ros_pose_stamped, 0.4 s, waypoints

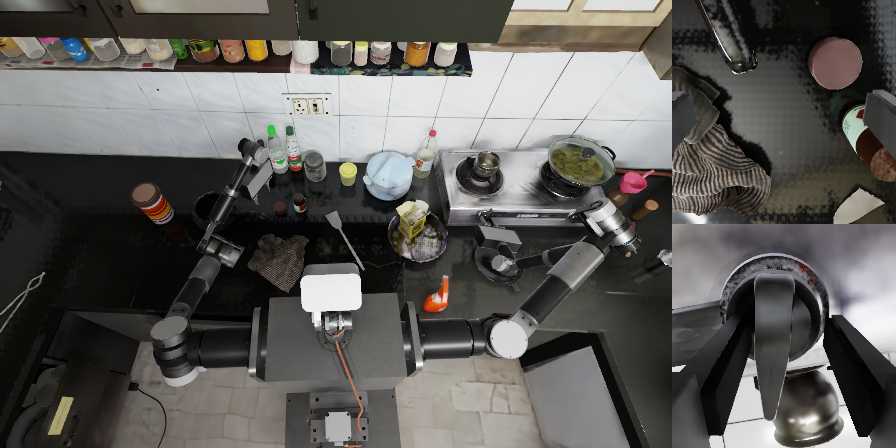R 522 -616 124, 92 -3 -40, 12 98 18, 29. L 640 280 184, 0 0 -100, 86 -51 0, 67. Camera -177 -12 1358, 50 0 -87, -3 -100 -2
right_pose: {position: {x: 0.5223, y: -0.6158, z: 0.1238}, orientation: {x: 0.098, y: 0.831, z: 0.044, w: 0.546}}
right_gripper: {position: 0.0289}
left_pose: {position: {x: 0.6397, y: 0.2801, z: 0.1842}, orientation: {x: -0.867, y: -0.497, z: -0.001, w: 0.000}}
left_gripper: {position: 0.0668}

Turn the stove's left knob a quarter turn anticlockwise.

right_pose: {position: {x: 0.5206, y: -0.6170, z: 0.1215}, orientation: {x: 0.103, y: 0.833, z: 0.042, w: 0.542}}
right_gripper: {position: 0.0349}
left_pose: {position: {x: 0.6398, y: 0.2801, z: 0.1843}, orientation: {x: -0.867, y: -0.498, z: 0.000, w: 0.000}}
left_gripper: {position: 0.0655}
